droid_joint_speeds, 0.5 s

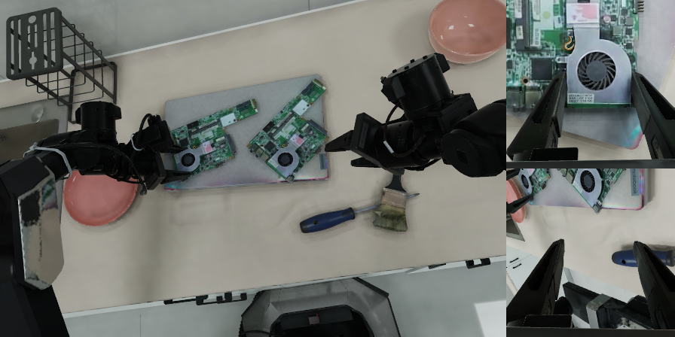R joints 21 105 -65 9 25 51, 360 -118 134, 28 62 -73, -30 -67 -68, 52. L joints -6 134 -98 31 -36 68, 451 188 40, 13 -61 -78, -98 -21 1, 50. Camera 143 -42 720, 36 12 -93, -15 -97 -18

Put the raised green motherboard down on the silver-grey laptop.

[-0.01, 0.01, -0.05, 0.08, -0.03, -0.02, 0.50, 0.00, -0.01, 0.01, -0.03, 0.00, 0.00, 0.38]
